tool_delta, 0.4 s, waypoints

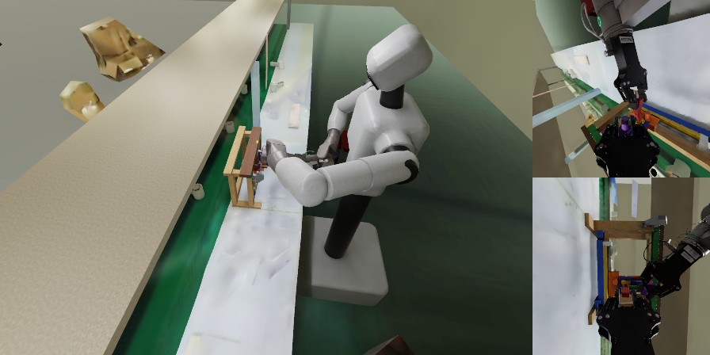R 45 799 881, -99 0 -15, 0 -100 0, 28. L 20 746 884, -2 68 73, -18 72 -67, 26. Camera 906, 0 71 70, 100 0 0

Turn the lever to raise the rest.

R499501502500500500472 L498501501500500500474
